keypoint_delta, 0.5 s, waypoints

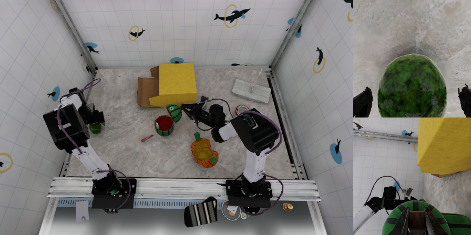R 11 806 527, -82 8 57, 13 99 6, 15. L -461 904 479, 0 100 0, 94 0 34, 86. Camera 946, -3 87 50, 100 3 0

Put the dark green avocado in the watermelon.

R499501499502516500498486498 L497505500506499501498500494
